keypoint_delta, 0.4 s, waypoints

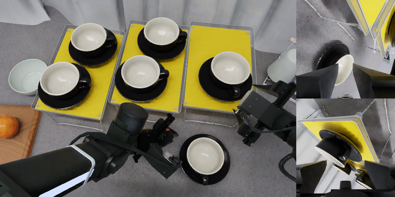R 240 545 256, -36 53 77, -57 53 -63, 76. L 53 622 182, 71 65 26, 54 -74 40, 25. Camera 752, -2 90 43, 100 2 0

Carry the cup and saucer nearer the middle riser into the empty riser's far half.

R435490494610556464530498533 L506555437508502477497506478
